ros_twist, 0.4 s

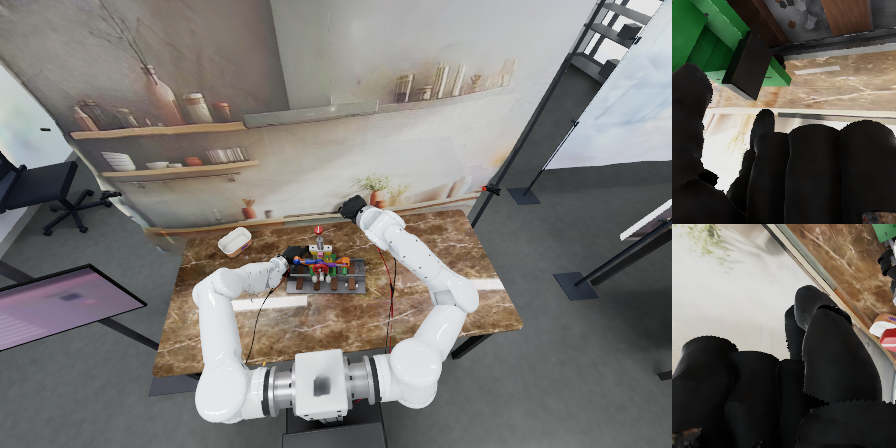R 510 -137 485, 16 29 -94, -97 -14 -21, 0, tips 23 -139 197, 22 -144 178, -24 -127 100, -12 -128 91, 9 -120 81. L 576 53 123, -7 -70 -71, 100 -10 0, 45, tips -36 115 206, -20 167 199, -28 125 101, -16 123 93, 2 118 87. Camera -116 -40 1262, 62 -4 -79, -9 -100 -2

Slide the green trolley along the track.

right_twist: {linear: {x: 0.000, y: 0.000, z: 0.000}, angular: {x: 0.00, y: 0.00, z: 0.00}}
right_gripper: {position: 0.000}
right_thumb: {thumb_x: 0.000, thumb_y: 0.000, thumb_z: 0.000}
right_index: {index_x: 0.000, index_y: 0.000, index_z: 0.000}
right_middle: {middle_x: 0.000, middle_y: 0.000, middle_z: 0.000}
right_ring: {ring_x: 0.000, ring_y: 0.000, ring_z: 0.000}
right_little: {little_x: 0.000, little_y: 0.000, little_z: 0.000}
left_twist: {linear: {x: 0.003, y: -0.013, z: -0.027}, angular: {x: 0.00, y: -0.03, z: -0.02}}
left_gripper: {position: 0.047}
left_thumb: {thumb_x: 0.000, thumb_y: 0.000, thumb_z: 0.000}
left_index: {index_x: 0.000, index_y: 0.000, index_z: 0.000}
left_middle: {middle_x: 0.000, middle_y: 0.000, middle_z: 0.000}
left_ring: {ring_x: 0.000, ring_y: 0.000, ring_z: 0.000}
left_little: {little_x: 0.000, little_y: 0.000, little_z: 0.000}
